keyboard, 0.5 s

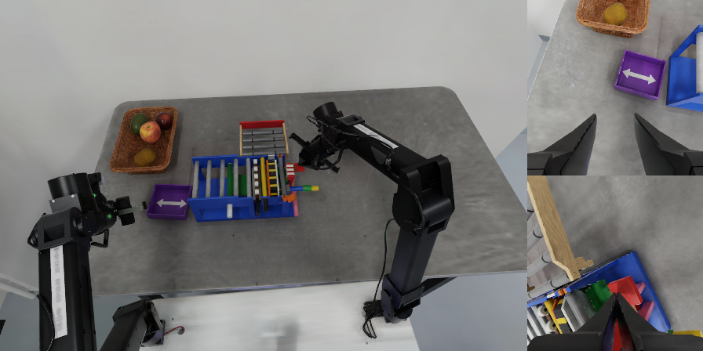R 101 744 555, -43 87 23, 78 49 -39, 0. L -355 640 338, -12 81 57, 97 -2 24, 35. Camera 865, -1 82 57, 100 1 0

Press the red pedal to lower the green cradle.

R> f11 w1 L> x1
